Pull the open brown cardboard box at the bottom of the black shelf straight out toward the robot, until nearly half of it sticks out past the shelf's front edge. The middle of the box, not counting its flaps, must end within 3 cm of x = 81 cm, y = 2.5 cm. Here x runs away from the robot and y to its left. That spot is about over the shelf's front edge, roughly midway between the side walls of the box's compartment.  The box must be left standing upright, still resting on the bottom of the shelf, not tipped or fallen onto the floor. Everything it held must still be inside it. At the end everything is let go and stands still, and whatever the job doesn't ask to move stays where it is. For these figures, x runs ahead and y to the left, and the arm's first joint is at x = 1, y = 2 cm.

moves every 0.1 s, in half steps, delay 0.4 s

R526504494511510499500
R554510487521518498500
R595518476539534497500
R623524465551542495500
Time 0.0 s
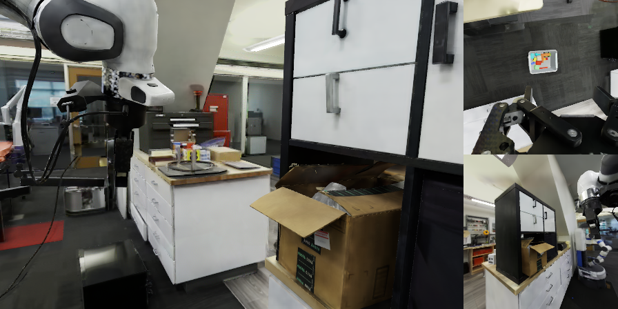C509 R446539399482596522471474592088e368459305

R639528457559548494500
R642530453563550492500
R643530455563552492500
R642530458561552493500
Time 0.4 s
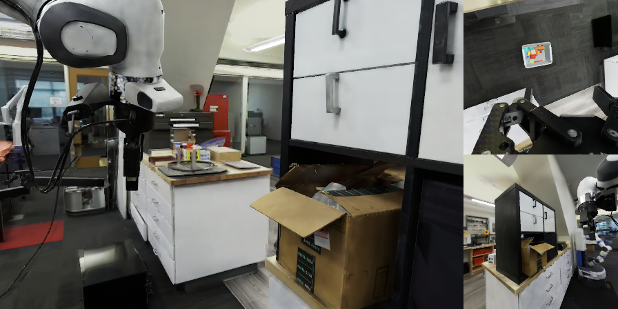C509 R454540398486593533481464591088e369459304

R645530461558550492500
R647532464556550493500
R650534465556550493500
R654536465555550493500
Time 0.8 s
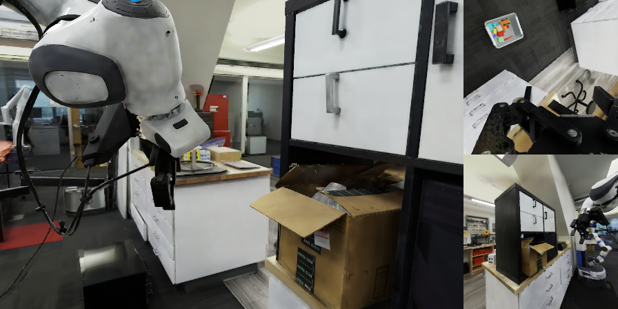C509 R476543391501577563502437577088e372459302

R654530465550548493500
R652526469545546492500
R633520476539536492500
R617518481532530493500
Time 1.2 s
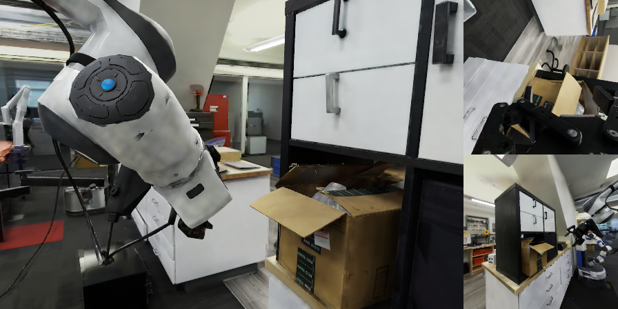C509 R497547385523553582518415550088e384457302

R591514487523522493500
R572508492517516494500
R547502500509510496500
R530496501505506496500
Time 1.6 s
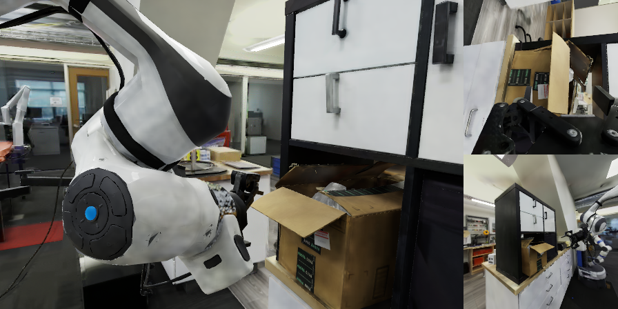C509 R515551379544531584525406522088e398455309

R519492502
R512490503
R511490504
R508492503
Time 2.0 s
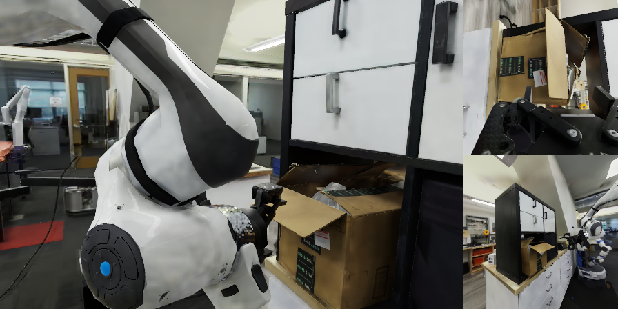C509 R524553378551524583526404512088e406456316

R508494503
R505496502
hold
hold
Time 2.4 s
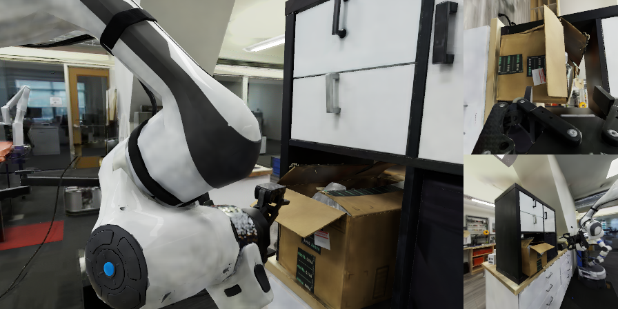C509 R525553378552523582525404511088e407456316

hold
hold
hold
hold
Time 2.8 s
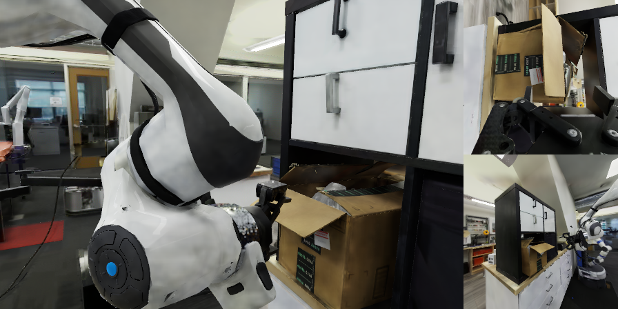C509 R526552378552522582524403511088e407456317

R514510524
R529522546
R534528557
R543538570
R549542578
R546536571
R545532569
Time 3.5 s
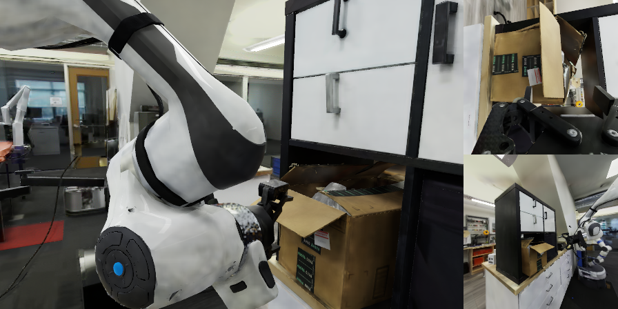C509 R528552381553520582523403509088e409456319

R547528569
R539512557499498503460
R531500545499498503460
R519482526500500504460
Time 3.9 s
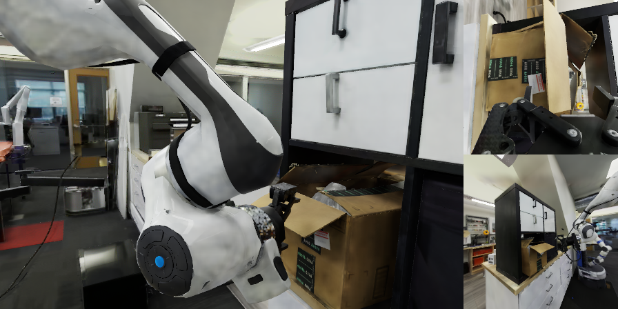C509 R533556391553521582523403510088e416459328

R511464513501502506460
R504458503501502506460
R497456499499502507460
R493460499499502507460
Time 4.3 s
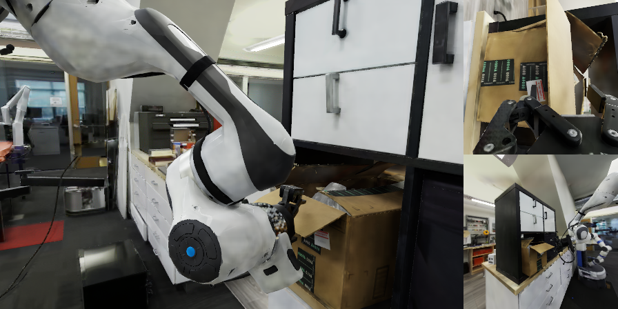C509 R539558399552521583521403511070e420461335

R488468499499500507465
R487478500499500507475
R486488498497500508485
R464488480497500508495
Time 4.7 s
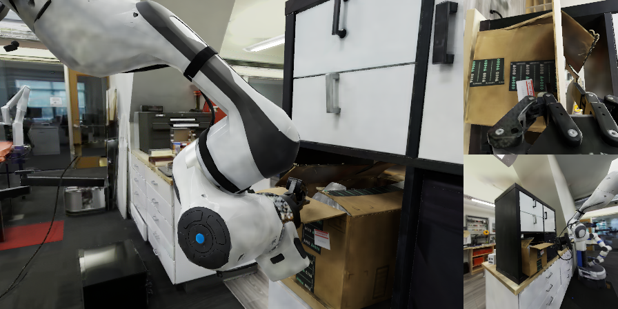C509 R541553400553520583521403510030e420461335

R441484460497498508500
R439484461497498508500
R418484442497498508500
R402484430499498507496
